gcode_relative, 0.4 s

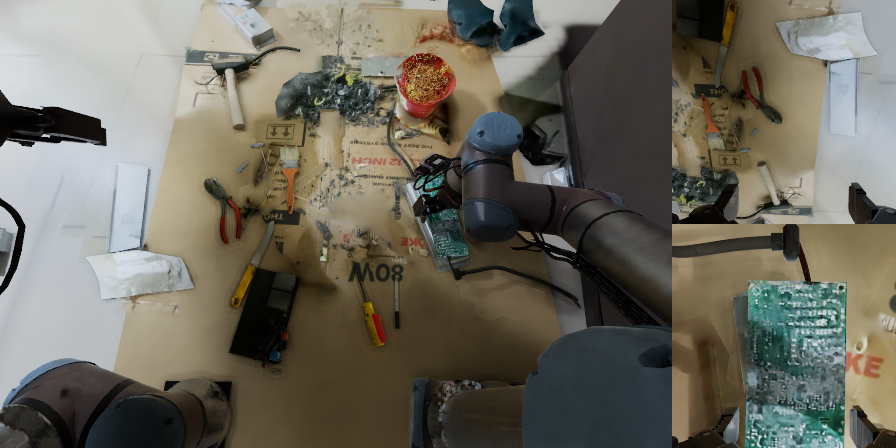R 431 -231 51, 0 0 -100, -14 99 0, 87. L 375 371 420, 46 2 -89, 0 100 2, 88. Camera 100 14 779, 39 1 -92, 1 -100 0

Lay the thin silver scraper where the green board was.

T1 G91 G1 X-7.5 Y4.0 Z40.9 A0.0 B0.3 C0.0 S56.2
